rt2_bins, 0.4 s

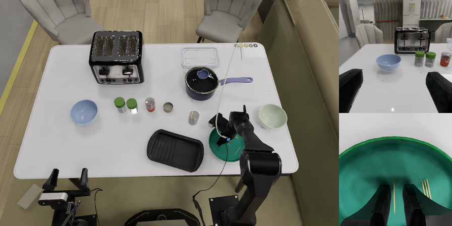R 342 -334 17, -1 0 -100, 66 -75 -1, 14. L 186 296 185, 100 -1 -7, -1 -100 -5, 82. Camera 5 -46 975, 45 -3 -89, -6 -100 1

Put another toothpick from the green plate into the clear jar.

0 127 128 128 128 129 128 219 128 128 128 128 128 128 0
